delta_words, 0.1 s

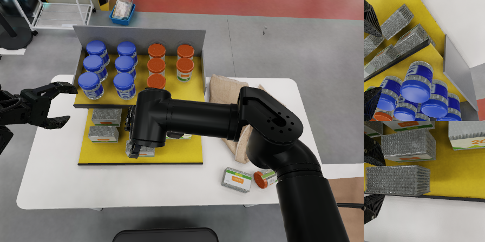R -131 759 266, -27 96 -1, 1 -1 -100, 45. L -304 629 358, 42 76 49, 38 -64 67, 83. Camera 866, 5 89 44, 100 -6 0

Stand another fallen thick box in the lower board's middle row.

R left 1 near 1 tipaway 1 close 45 L right 0 close 1
